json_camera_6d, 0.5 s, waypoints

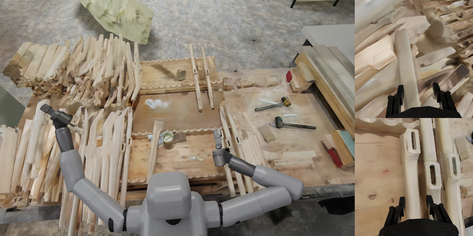R 288 201 1189, 30 0 95, 93 -24 -29, 41. L -679 23 1154, -42 7 90, 50 -81 29, 56. Camera 1206, 0 -56 -83
{"right": {"position": [0.288, 0.201, 1.189], "rotation": [-0.230, -0.971, 0.073, 0.925, -0.241, -0.293], "gripper": 0.041}, "left": {"position": [-0.679, 0.023, 1.154], "rotation": [-0.756, -0.577, -0.309, 0.502, -0.814, 0.292], "gripper": 0.056}}

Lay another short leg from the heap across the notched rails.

{"right": {"position": [0.288, 0.201, 1.189], "rotation": [-0.229, -0.971, 0.073, 0.925, -0.240, -0.294], "gripper": 0.041}, "left": {"position": [-0.700, 0.034, 1.178], "rotation": [-0.754, -0.598, -0.272, 0.454, -0.773, 0.444], "gripper": 0.060}}
